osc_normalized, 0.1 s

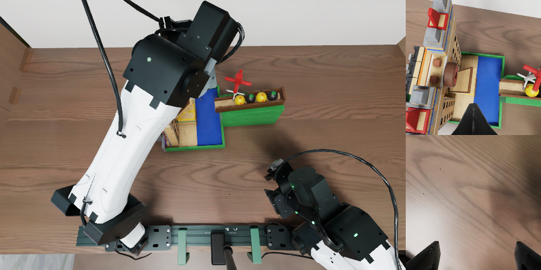R 143 -160 145, 43 26 -87, 55 -84 2, 57. L 367 79 378, 62 11 -78, 19 -98 1, 0. Camera 60 37 806, 34 2 -94, 0 -100 -2

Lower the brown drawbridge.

[0.000, 0.000, 0.000, 0.000, 0.000, 0.000, -0.25, 0.001, -0.028, -0.072, 0.056, 0.004, 0.031, 1.00]
